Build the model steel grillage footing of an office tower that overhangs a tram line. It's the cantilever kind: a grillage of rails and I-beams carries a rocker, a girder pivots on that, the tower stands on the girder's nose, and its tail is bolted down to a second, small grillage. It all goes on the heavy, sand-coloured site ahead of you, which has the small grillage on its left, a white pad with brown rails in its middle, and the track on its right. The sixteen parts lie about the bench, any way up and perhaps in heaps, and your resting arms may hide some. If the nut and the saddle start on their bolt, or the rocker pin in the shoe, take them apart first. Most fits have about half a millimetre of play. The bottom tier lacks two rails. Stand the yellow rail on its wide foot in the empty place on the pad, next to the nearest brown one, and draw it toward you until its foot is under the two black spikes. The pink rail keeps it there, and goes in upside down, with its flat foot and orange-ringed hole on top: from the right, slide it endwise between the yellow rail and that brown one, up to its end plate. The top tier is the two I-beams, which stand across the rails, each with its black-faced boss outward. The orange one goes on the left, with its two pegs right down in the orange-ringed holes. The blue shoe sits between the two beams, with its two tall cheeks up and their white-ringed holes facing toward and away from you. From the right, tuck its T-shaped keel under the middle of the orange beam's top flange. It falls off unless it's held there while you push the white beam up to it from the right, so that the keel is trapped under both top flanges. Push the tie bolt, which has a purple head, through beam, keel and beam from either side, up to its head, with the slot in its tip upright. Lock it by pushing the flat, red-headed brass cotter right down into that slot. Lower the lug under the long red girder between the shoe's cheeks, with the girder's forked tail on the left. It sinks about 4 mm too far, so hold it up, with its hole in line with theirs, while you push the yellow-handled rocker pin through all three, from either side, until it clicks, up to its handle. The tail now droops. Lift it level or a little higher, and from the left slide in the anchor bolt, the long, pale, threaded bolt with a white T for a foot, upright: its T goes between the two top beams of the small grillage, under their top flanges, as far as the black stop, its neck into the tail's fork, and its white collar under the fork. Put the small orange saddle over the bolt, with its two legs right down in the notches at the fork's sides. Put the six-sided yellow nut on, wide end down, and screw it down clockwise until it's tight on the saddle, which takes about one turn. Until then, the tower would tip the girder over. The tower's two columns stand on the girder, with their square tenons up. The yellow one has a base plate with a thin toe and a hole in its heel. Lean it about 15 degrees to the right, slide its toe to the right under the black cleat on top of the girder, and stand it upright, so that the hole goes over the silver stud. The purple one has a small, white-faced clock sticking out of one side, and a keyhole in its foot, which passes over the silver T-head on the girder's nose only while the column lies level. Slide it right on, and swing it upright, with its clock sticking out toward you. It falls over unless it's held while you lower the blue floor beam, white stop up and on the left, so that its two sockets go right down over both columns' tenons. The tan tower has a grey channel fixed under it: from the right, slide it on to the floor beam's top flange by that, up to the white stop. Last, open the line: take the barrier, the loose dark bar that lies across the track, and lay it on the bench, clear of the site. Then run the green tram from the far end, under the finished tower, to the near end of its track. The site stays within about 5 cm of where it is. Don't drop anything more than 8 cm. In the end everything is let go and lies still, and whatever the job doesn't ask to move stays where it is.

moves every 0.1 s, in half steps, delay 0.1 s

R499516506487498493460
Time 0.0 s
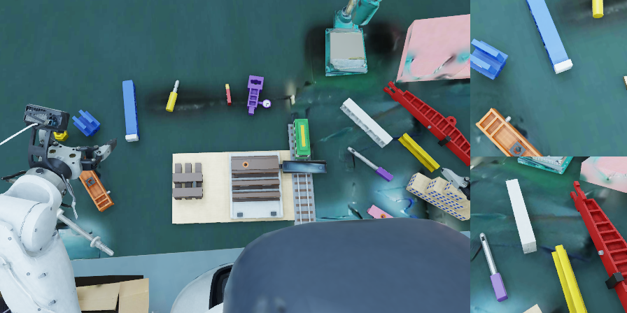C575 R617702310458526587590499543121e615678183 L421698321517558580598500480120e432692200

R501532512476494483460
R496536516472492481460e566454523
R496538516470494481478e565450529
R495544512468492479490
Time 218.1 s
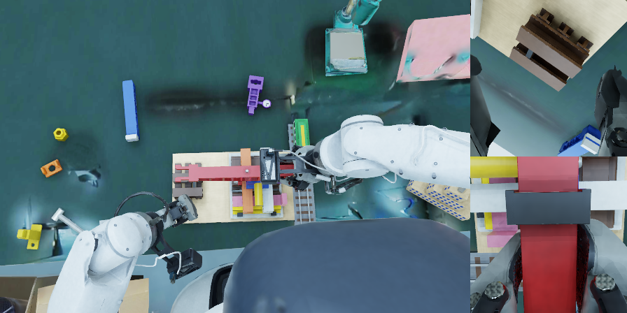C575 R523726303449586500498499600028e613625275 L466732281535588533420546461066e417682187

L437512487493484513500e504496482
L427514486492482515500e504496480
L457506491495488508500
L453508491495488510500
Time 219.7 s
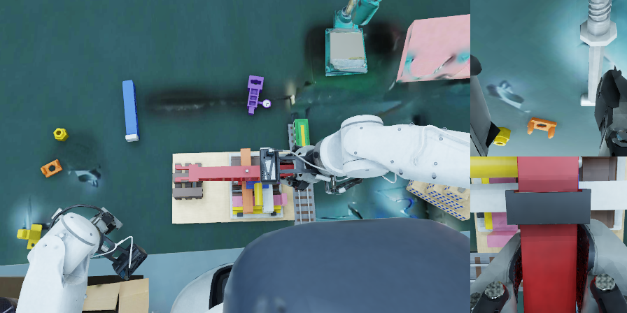C575 R523726303449586500498499600028e613625275 L419741272492598519436510424066e414679183

L462506494495490506500
L464506494497490506500
L472506495497492506500
L476504495497494506500
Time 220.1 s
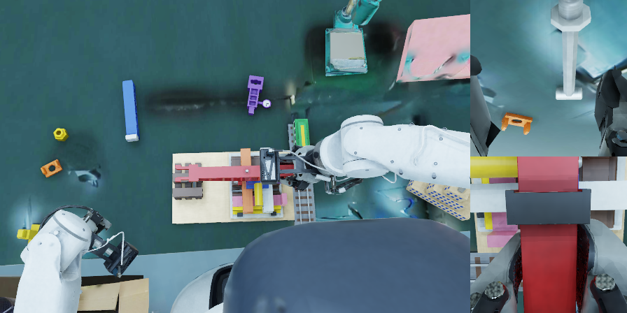C575 R523726303449586500498499600028e613625275 L412743271487598516441505420066e416680184

L482502498498496504500
L484502498498496502500
L486502499500496502500
L484502498500496504500
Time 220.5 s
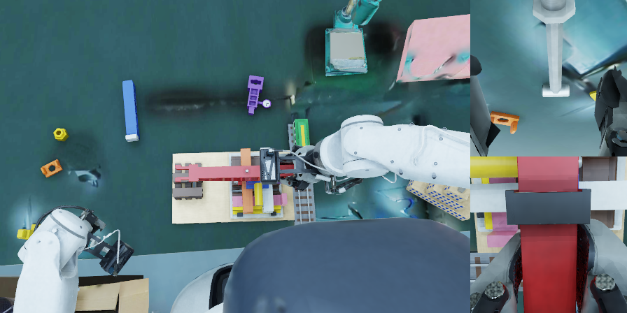C575 R523726303449586500498499600028e613625275 L408743271485598514443502418066e416681184

L484502496498496504500
L488502497
L494500501e512508501
Le512508501
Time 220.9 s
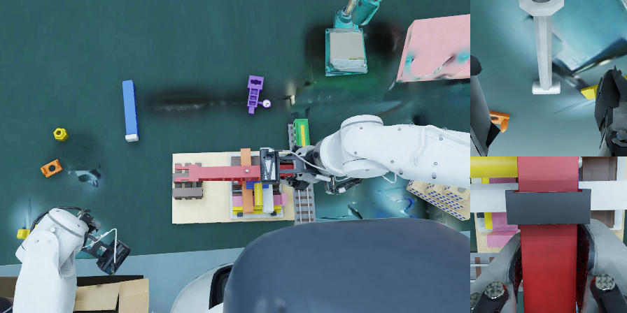C575 R523726303449586500498499600028e613625275 L406744270482598512444500417066e417681184

hold
hold
hold
L494520501500498502475
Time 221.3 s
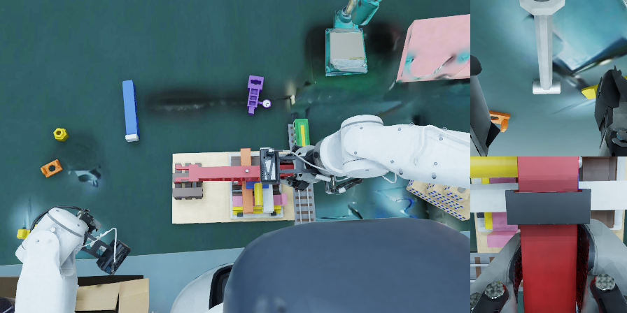C575 R523726303449586500498499600028e613625275 L406744270483598512445501417066e418683185

L492540503500498502475
L498532502500500500484
L498526502e534518506
L496526504e537520508
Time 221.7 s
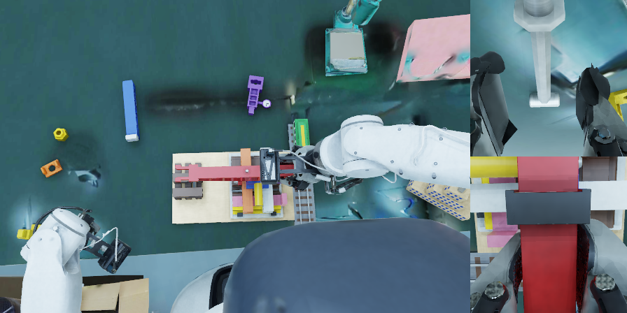C575 R523726303449586500498499600028e613625275 L404749271481597512445500417041e422685185

L498526504
L496520504
L498512502
L498510502
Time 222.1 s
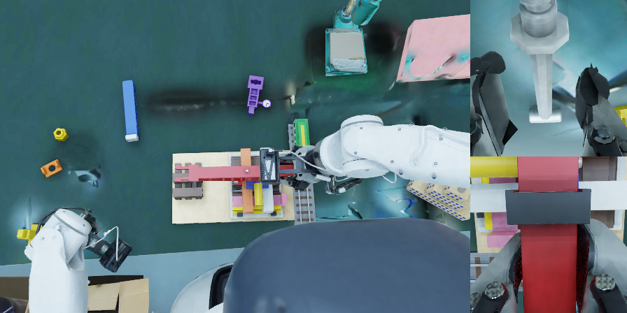C575 R523726303449586500498499600028e613625275 L404754271482598512445500416041e427688187

L498512502e525512507
L498512502e529514507
L500512502
L496510502
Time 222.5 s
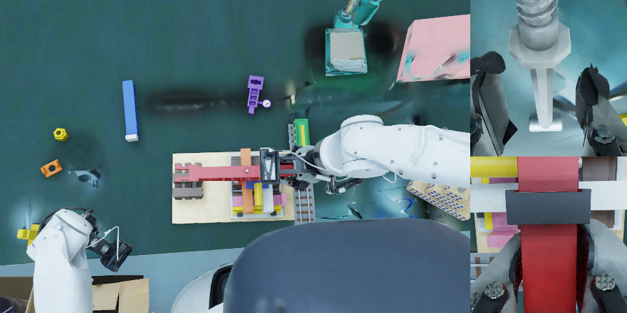C575 R523726303449586500498499600028e613625275 L404756272482598512445500417041e430689187

L498508502
L500504502
Le510504503
L500500500500500500460
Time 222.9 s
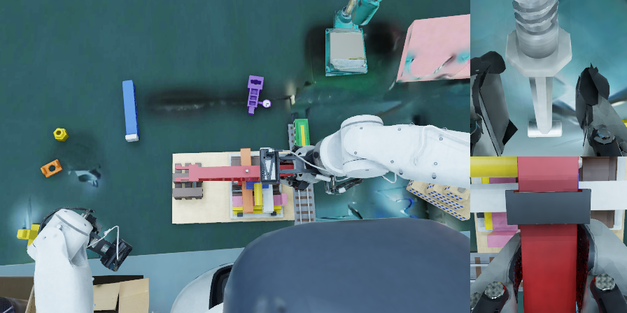C575 R523726303449586500498499600028e613625275 L403758272481597512445500417041e431689188

L500500500500500498460
L498500500500500500474
L500500500500500500488
L500500500500500500488
